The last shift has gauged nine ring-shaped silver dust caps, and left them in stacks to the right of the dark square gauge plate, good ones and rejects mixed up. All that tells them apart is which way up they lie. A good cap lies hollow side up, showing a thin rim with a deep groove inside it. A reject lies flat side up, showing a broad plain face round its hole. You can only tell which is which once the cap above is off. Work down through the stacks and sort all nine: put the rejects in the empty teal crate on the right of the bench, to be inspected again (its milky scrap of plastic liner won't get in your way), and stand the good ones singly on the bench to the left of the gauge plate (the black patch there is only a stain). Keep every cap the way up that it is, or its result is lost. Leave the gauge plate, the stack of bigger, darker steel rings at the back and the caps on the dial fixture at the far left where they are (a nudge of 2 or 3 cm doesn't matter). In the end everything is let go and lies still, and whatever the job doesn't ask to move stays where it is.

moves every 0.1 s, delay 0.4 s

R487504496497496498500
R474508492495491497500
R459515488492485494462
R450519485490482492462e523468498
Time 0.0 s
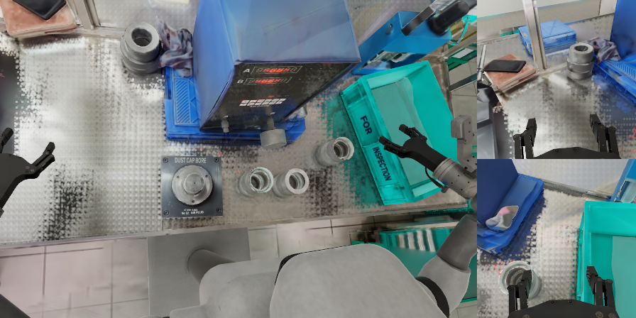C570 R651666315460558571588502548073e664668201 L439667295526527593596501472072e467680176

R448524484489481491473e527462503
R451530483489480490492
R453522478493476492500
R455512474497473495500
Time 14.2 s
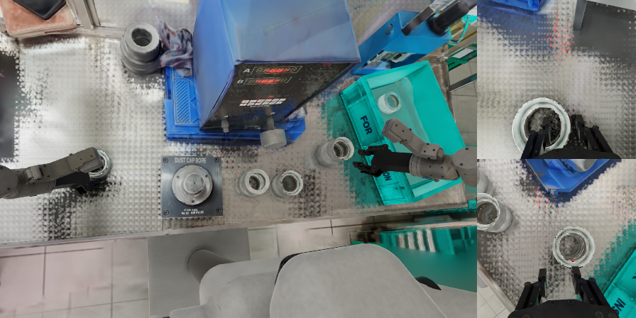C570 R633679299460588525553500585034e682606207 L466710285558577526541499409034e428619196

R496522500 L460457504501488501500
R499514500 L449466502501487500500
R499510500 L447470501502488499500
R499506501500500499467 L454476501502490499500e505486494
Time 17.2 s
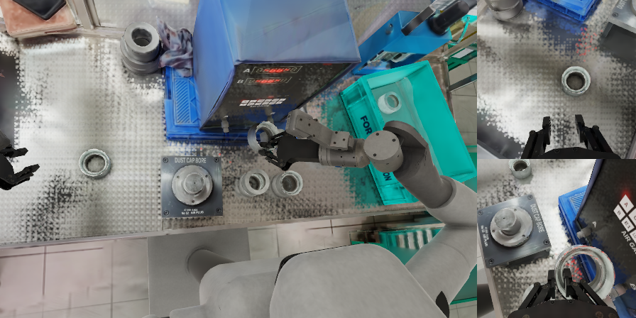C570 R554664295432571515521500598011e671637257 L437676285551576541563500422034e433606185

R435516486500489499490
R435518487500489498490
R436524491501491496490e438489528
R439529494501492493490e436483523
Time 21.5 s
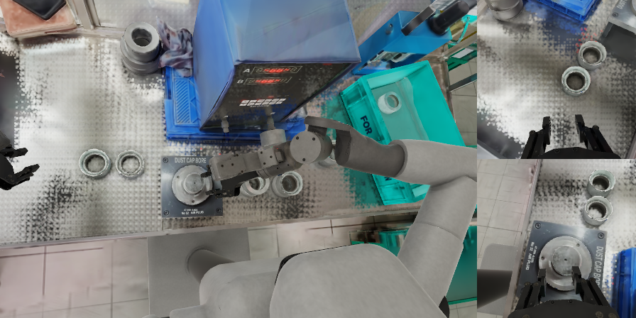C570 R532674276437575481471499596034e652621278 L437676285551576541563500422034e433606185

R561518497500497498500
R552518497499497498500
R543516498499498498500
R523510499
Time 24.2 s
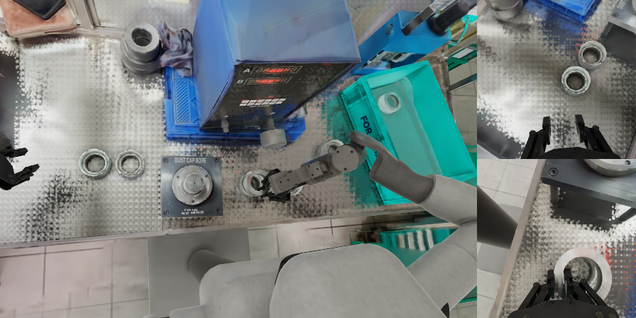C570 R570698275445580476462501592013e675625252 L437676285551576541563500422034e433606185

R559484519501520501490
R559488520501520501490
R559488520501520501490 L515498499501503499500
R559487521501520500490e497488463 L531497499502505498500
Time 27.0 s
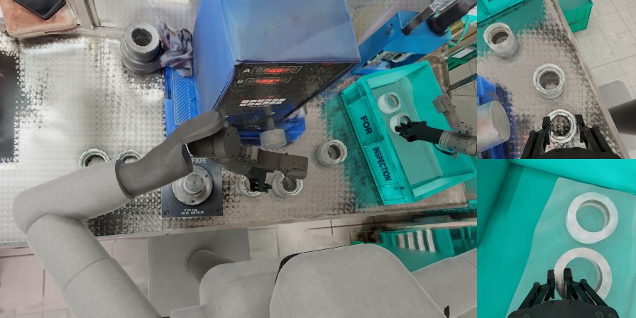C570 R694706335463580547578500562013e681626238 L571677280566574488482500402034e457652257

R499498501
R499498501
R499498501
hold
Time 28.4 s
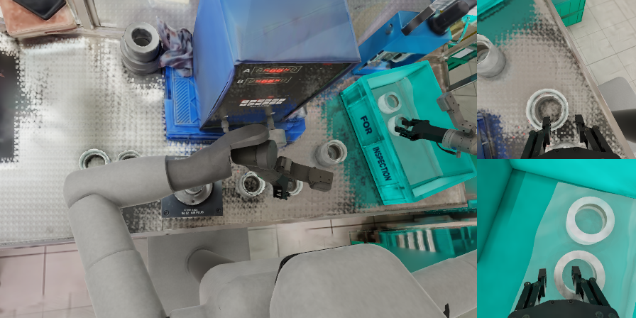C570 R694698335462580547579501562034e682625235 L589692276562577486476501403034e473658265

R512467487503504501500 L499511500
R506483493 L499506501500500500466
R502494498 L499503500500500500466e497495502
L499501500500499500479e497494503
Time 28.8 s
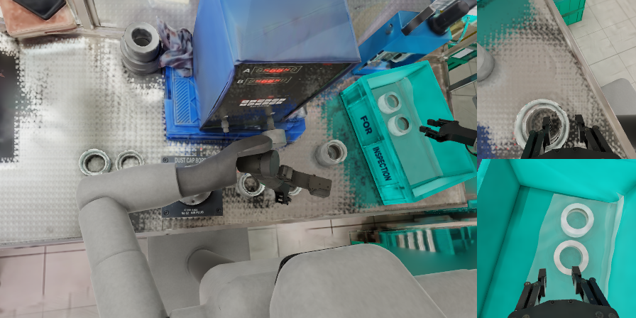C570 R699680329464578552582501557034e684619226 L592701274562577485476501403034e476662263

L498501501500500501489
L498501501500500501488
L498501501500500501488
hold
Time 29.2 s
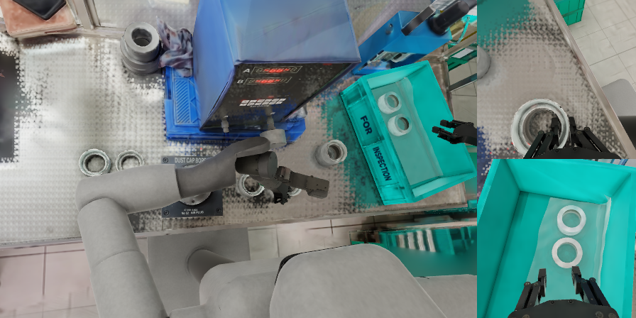C570 R701674326464576554583500555034e684617222 L592703274563576485476500403012e475662263

hold
hold
hold
L498485501
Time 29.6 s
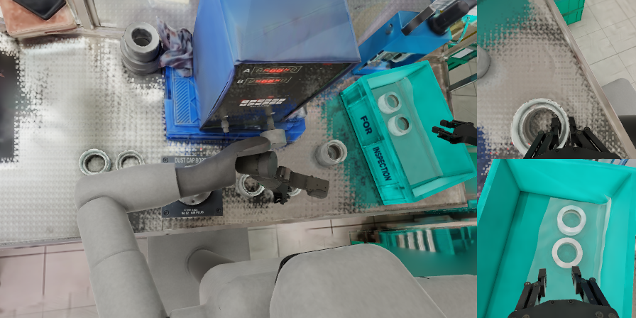C570 R701674326464576554583500555034e684617222 L592703274562577485476500403012e474660264

L497469501
L483452502
L468446502
L452455506
L444464506
L438473507
L437477506
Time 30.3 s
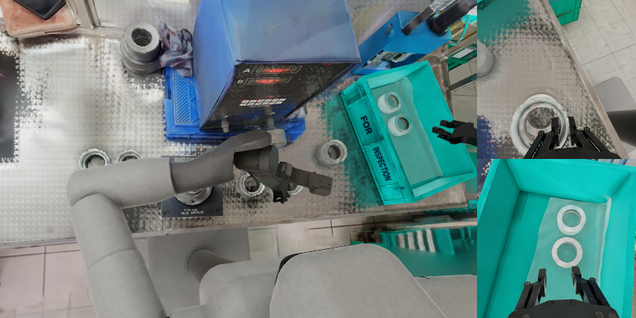C570 R701674326464576554583500555034e684617222 L585691274561578483476498403012e470655264

L437480506502497499490
L437482506502494499490e453472448
L437485506501491499490e458473441
L436487507501489499490
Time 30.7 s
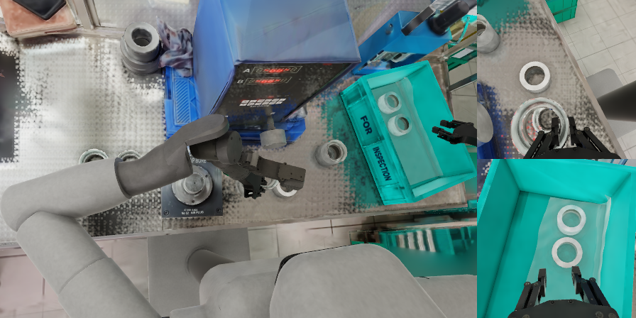C570 R701674326464576554583500555034e684617222 L561679275561577484476498403012e451645255

L437492504501487499490
L438497500501485499490
L438503494501487499490
L438508490501488500490
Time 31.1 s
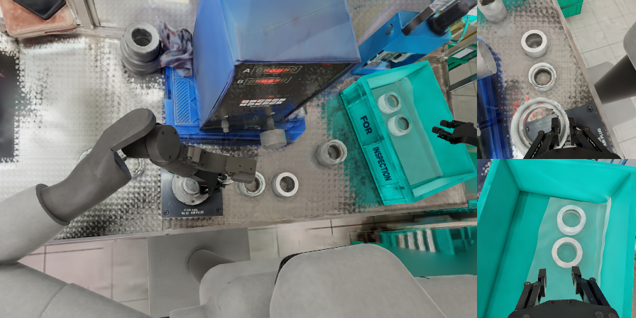C570 R701674326464576554583500555034e684617222 L532672277564577492488499401012e433633229

R485499497498496498500 L438514485500489501490
R470499494496493497500 L439517481499491501490
R451496490494489496500 L441521480499492500490
R441494486493486494500 L442524479499492500490e517463468
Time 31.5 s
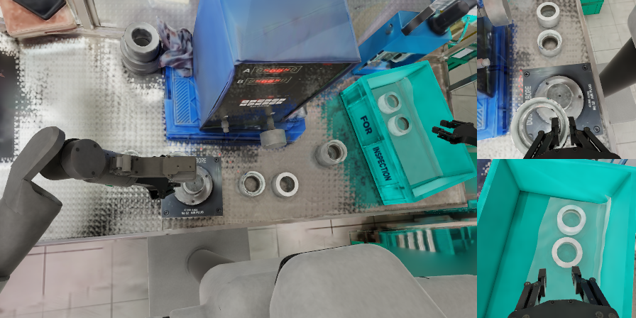C570 R701674326464576554583500555034e684616222 L509672275565576504505501400012e428624203

R436492481493487493500e497482484 L447534480499492501490e513468483
R437491476493489493500e496479483 L452542481499493501490
R437493470496490496500 L468548485499496500490
R436492471500490499500 L479551490
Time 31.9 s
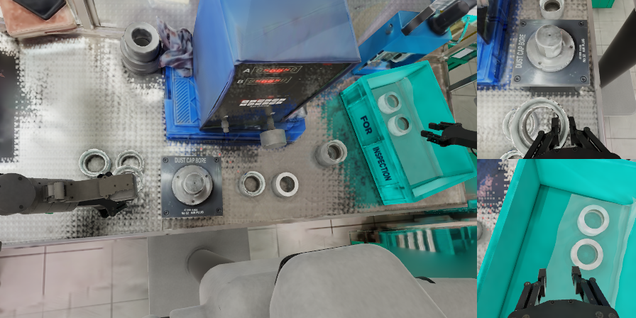C570 R687674322463582544577501564034e684614218 L485680267564576512517501402012e433611182

R438494470503491503500 L493541495499499499490
R437496471506491506500 L499531497
R448513475505493506500 L503519500
R456529479504494506500 L504512500
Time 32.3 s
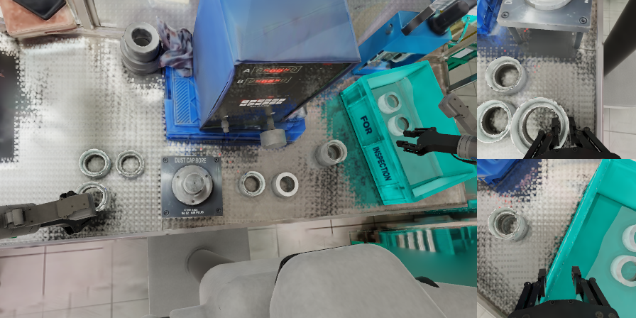C570 R662671311463587533567500574034e682607210 L467698260561577517526501403012e435604180

R473542486502497504500 L503505501501501499523
R486548491 L503502501501501499523
R494531495 L503500501501501499519
R496510496 L503500501
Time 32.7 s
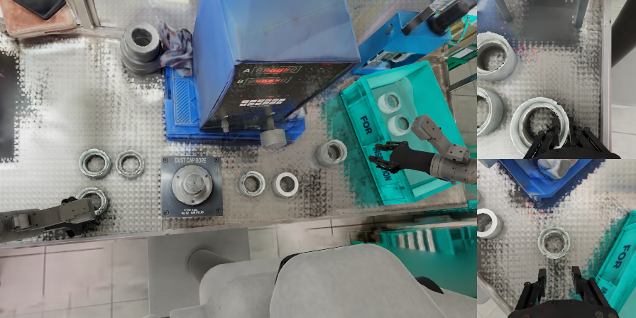C570 R639674300453582534558499581034e680604200 L465709259561578517527500404012e433608184

L502500501
L503499501
L502499500
hold
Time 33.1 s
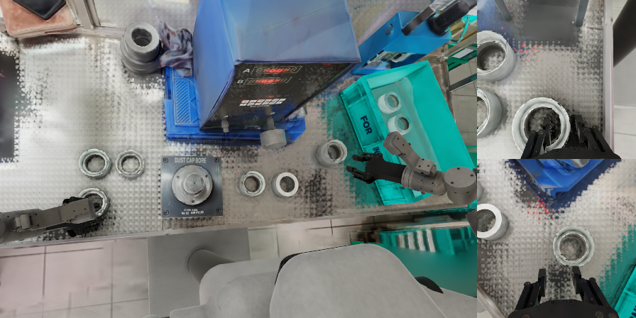C570 R634687297451580534557500582034e680605201 L466711259561577517527500404033e433608185

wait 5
R490506508501499500500 L500484500
R480512515 L500467500
R479523514 L489455513501495500500
R481531510 L481451524501491499500
R490529504 L468457534502487500500
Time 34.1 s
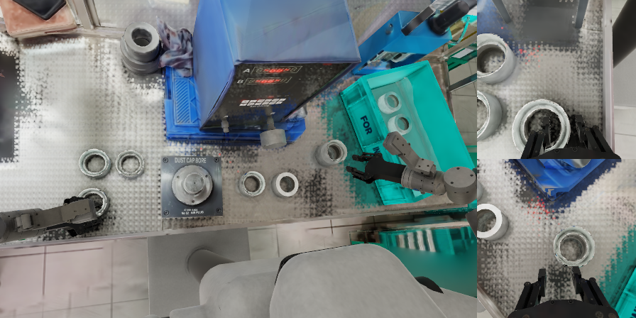C570 R633688298451580534557500582034e680605202 L466709259562577517526500403034e433608185

R497523499 L460464539502483500500
R502517499 L454469539501481499500
R501513498 L452472538501482499500e496501510
R501507499499500500466 L458476532502485500500e496500511
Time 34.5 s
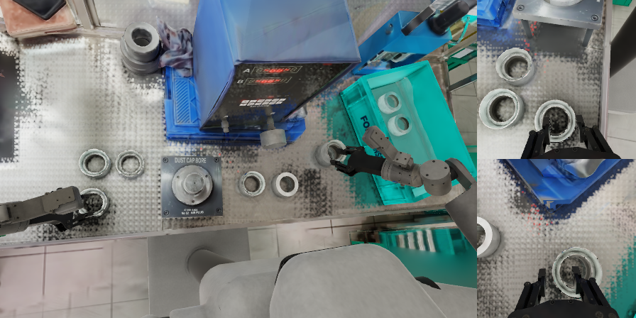C570 R626696303450580535556499583034e683610211 L462692265562576522534499406034e435605180

R501504499499500500466 L466481525501488500500
R501503499499501500479 L482489514500494500500
R501502499500501500489 L494496505
R501502499500500500489
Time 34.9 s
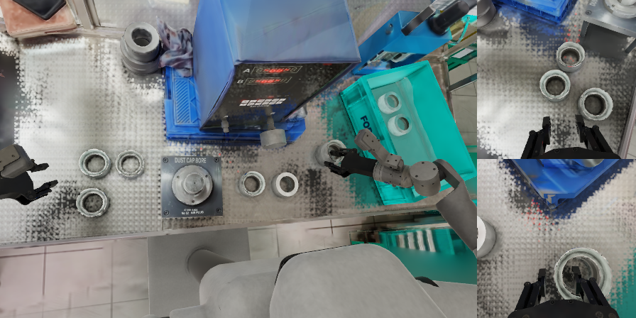C570 R625702303450580534556499583022e683611214 L442679280554574539558500419034e434606182

R501502498499500500489
R501502498
R501502499
R501502499
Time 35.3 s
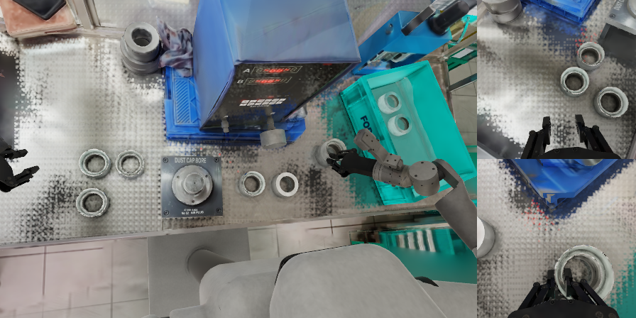C570 R625702303450580535556499583013e683611214 L437676284552574542562500422034e433607184

R501502499
R501502499
R501502499
R501502499
R501502499
R501502499
R500485499
R499467499
R488444504503498501490
R478433506504496502490
R462437505504493502490
R452446505505491502490
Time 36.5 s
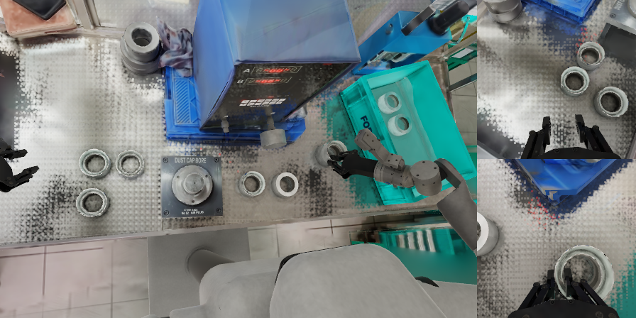C570 R625698301451581532556502583013e683611212 L437676284552574542563500422034e433607184

R439458502505488504490
R435467502505488504490
R432475501504488504490
R430480500504489504490
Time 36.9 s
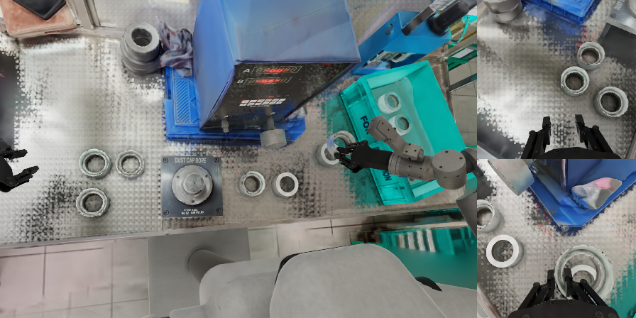C570 R615678302447579530552502586013e683611211 L437676284552574542563500422034e433607184

R429485498503490504490
R428488495503491504490
R427492493502493504490
R427496491502494503490e465540567
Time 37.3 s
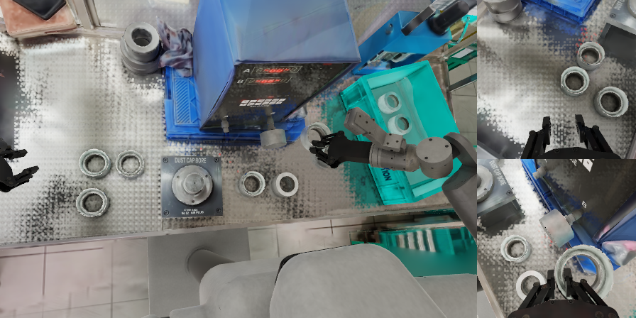C570 R589667301439576524538501592013e683619226 L437676284552574542563500422034e433607184

R427502489502495502490e455544564
R426505486500497503490
R429508483500497502490
R430510480500496501490
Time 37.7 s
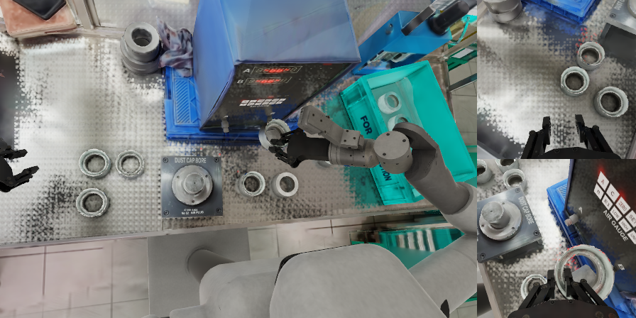C570 R561665299435573520530500595013e675629251 L437676284552574542563500422034e433607184

R432510474499495499490e440501541
R434508472500494498490e439490537
R439507469501491497490
R441506465500490497490
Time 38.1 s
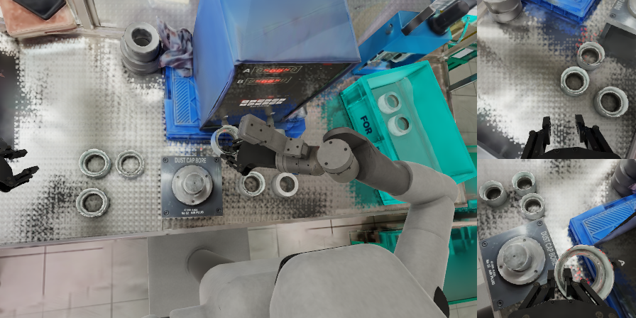C570 R530669291433572518526500597013e650643274 L437676284552574542563500422034e433607184

R444511463499490496490e439482518
R447517462500489495490e440480512
R457534469501490495490
R464548475500492497490
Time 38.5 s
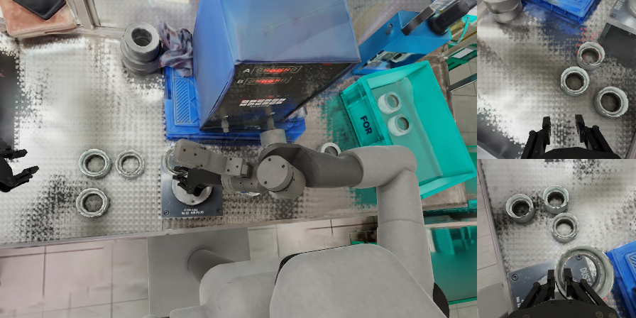C570 R508673279434575511516500599013e628643285 L437676284552574542563500422034e433607184

R479558483499496498490e478512495
R488559489499498499490e488511495
R496547497
R498535498
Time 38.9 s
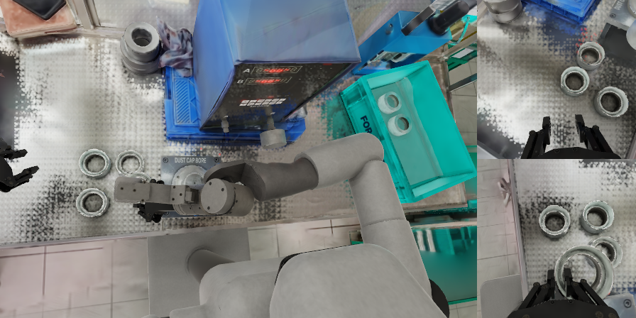C570 R487687264439579501500499600013e605641288 L437676284552574542563500422034e433607184

R498521499
R499514499
R498505500500500501523
R498501500500500501523
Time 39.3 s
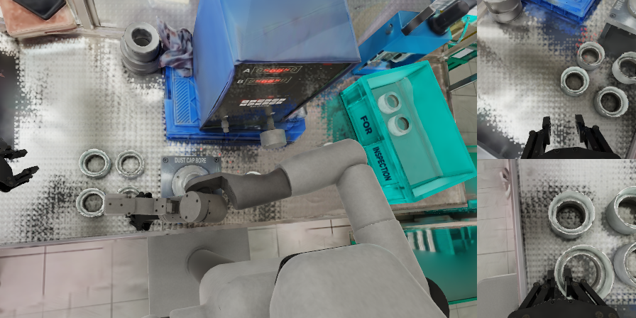C570 R485705261440580499498500600013e601646286 L437676284552574542563500422034e433607184

R498499500500500501518
hold
hold
hold
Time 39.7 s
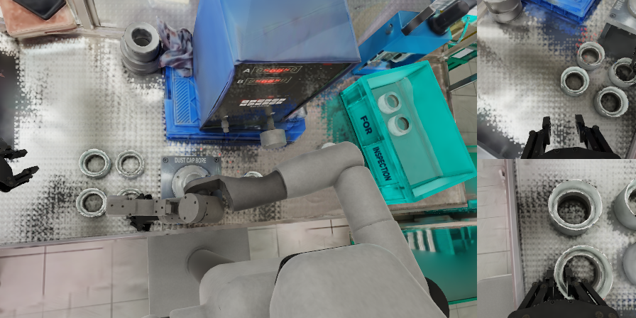C570 R485710261439580499498500600030e601648285 L437676284552574542563500422034e433607184

R499483500
R500467500
R502444504
R507433507
R520434515501498503500
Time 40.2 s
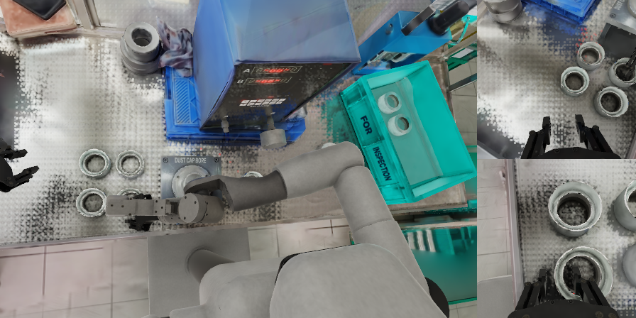C570 R485709260440580499498500600033e601647285 L437676284552574542563500422034e433607184

R532442521501496503500e541458511
R548461529501495503500e560462504
R556475533503494504500
R564489532501495503500
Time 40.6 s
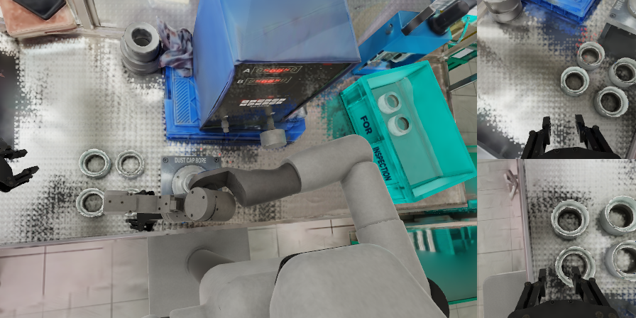C570 R487689261440580497497501600033e604640288 L437676284552574542563500422034e433607184

R565492527500495503500
R567496522500497502500
R569497517500497502500
R570497510500497502500
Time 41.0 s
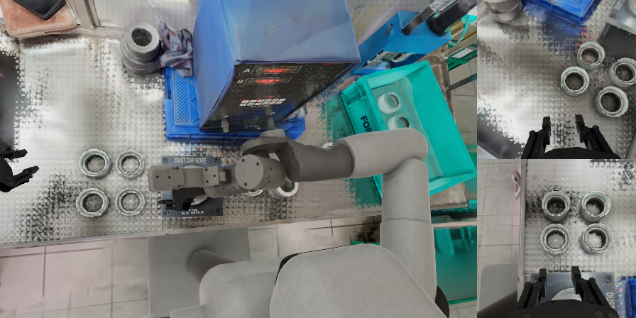C570 R506675271436577492488500599033e627628288 L437676284552574542563500422034e433607184

R570498507500498501500
R570498504
R570499504e541504438
R569501505501503498500e533506439
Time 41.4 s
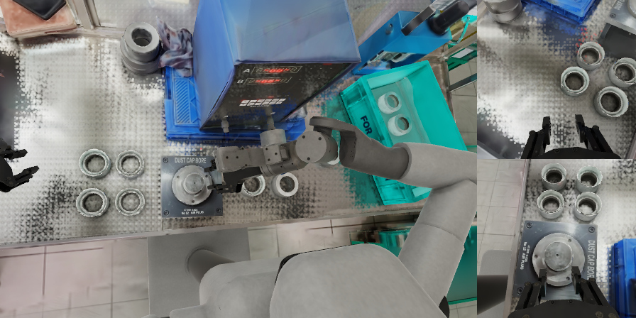C570 R533673279434574486480500598033e655622275 L437676284552574542563500422034e433607184

R568503505501505497500
R567506508501507494500
R565509511501510492500
R557522512501510492500
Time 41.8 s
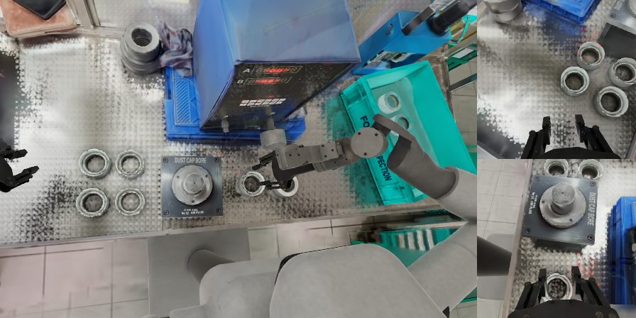C570 R562673282435574485478500597033e675620254 L437676284552574542563500422034e433607184

R551535511501509492500
R532544504499506495500
R516547502499504498500
R506530498
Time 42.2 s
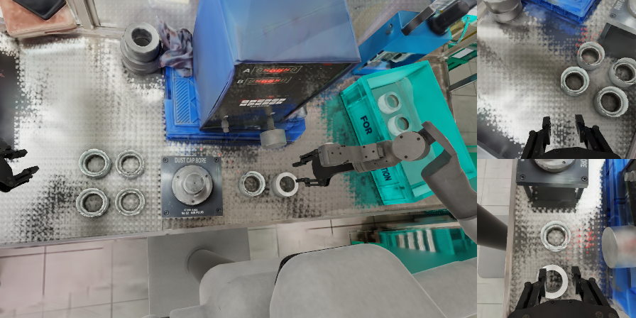C570 R589677286441580493487500599033e682620234 L437676284552574542563500422034e433607184

R502510497
hold
hold
hold
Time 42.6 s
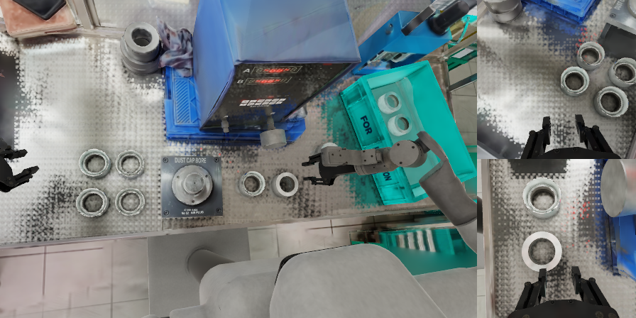C570 R600693289446584498495500600033e683620229 L437676284552574542563500422034e433607184

R488506502
R477512503
R476522499
R482529499
R491527498
R497522498
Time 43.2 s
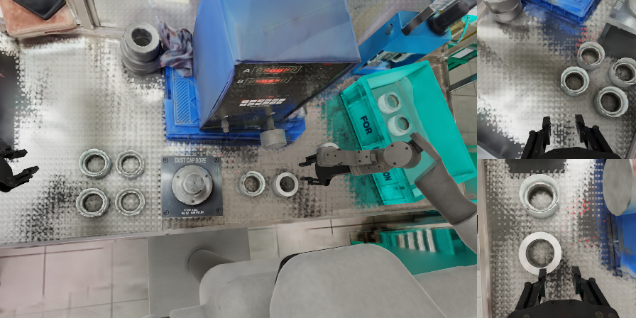C570 R598696290446584498496499600033e683621231 L437676284552574542563500422034e433607184

R500515499
R500510498
R500506499500500500467
R500503500500500500467
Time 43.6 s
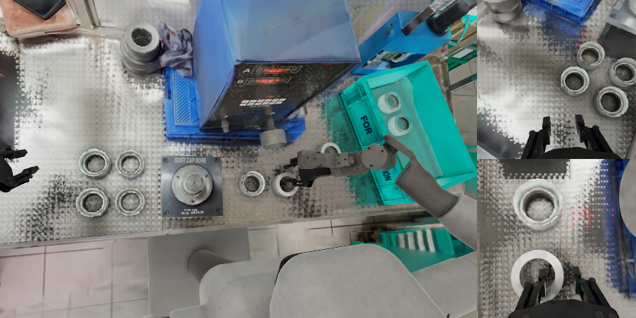C570 R591706290446584498495500600033e681623238 L437676284552574542563500422034e433607184

R500501500500500500479
R499501500500500500488
R500501500500500500488
R500500500500500500488
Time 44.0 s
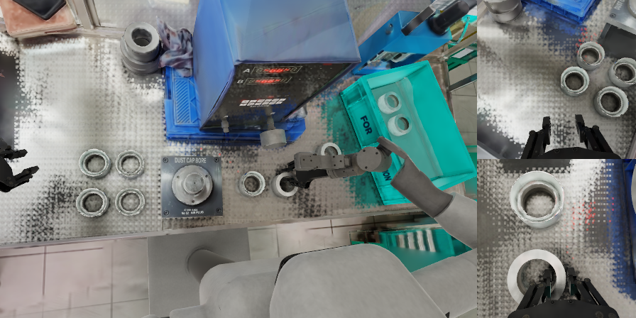C570 R591709289446584497495500600013e681624239 L437676284552574542563500422034e433607184

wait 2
R502485500
R504469500500501500490
R518456507501507501490
R534454510502512501490
R549464513502517500490
R555474513502519500490
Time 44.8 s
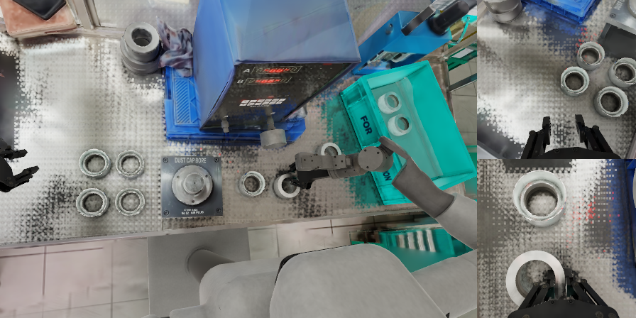C570 R592707288446584496495501600013e682623237 L437676284552574542563500422034e433607184

R558481513501520500490
R559483512501520501490
R559481513501520501490e495486468
R558479513501520500490e494485474
